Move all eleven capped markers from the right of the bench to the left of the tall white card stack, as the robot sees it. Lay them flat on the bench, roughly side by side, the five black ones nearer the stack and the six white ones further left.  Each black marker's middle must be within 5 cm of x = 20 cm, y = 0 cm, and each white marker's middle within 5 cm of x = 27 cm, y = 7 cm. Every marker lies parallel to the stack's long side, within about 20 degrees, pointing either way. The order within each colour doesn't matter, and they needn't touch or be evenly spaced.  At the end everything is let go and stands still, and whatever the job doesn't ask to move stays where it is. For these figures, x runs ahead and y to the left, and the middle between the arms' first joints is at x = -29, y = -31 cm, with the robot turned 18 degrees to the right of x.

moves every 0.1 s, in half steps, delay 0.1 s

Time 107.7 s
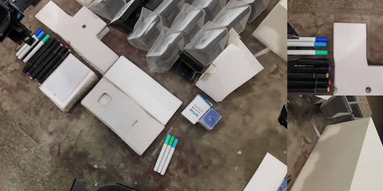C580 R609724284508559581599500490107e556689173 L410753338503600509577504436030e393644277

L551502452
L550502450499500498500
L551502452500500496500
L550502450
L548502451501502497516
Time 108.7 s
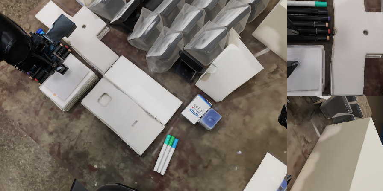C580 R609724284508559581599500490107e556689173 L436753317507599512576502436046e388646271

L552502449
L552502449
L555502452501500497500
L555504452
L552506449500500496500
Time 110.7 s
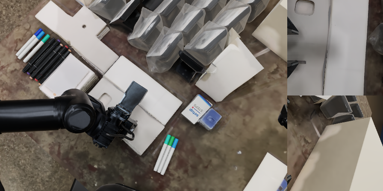C580 R609724284508559581599500490107e556689173 L488756273512597519582501442046e405673260

L553504446e540538472
L552506449498498501500e541538469
L551508447496494502500
L551508452494492502500
L549512448493492503500
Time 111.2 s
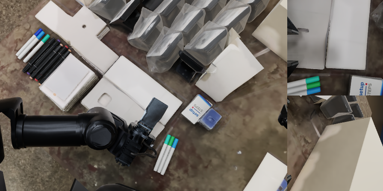C580 R609724284508559581599500490107e556689173 L502757262511598518583501445046e415681255

L549512448493490503500
L530510463494494502500
L525510467494494502500
L525512472493492503500
L533510466492492501500
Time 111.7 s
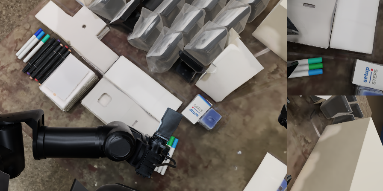C580 R609724284508559581599500490107e556689173 L511759254508599514587500451046e425685250

L515506480496496502500
L512506482497496503500
L512506482497496503500
L516506478496496502500
L510506483
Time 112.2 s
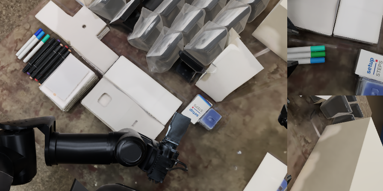C580 R609724284508559581599500490107e556689173 L515761250506599512589500455046e430687248

L507506486496498502500
L506504489
L508504488496496502500e510498509
L508504488e510498509
L506504493
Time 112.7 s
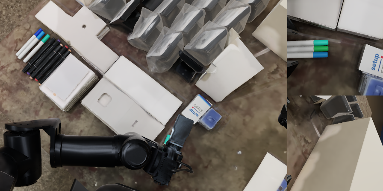C580 R609724284508559581599500490107e556689173 L518762248505599509590500457046e433688247

L502502495
L500500496
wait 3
L500516500500496500500
L501526502500494500500
L498530501499494503500
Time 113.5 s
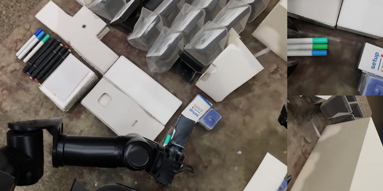C580 R609724284508559581599500490107e556689173 L518764248505599510591500459046e434688247

L499520498
L501516497
L498516496
L498516496
L499510498e501496513
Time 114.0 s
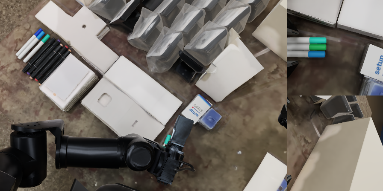C580 R609724284508559581599500490107e556689173 L518768248504599510592500460046e436688247

L499508498e502496514
L497510503
L496514502
L496512500
L500506500
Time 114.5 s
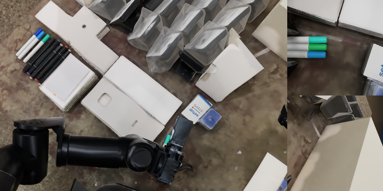C580 R609724284508559581599500490107e556689173 L518771248504599509592500460046e436688248

hold
hold
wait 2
L498504501
L498508501
L500506500500500500482
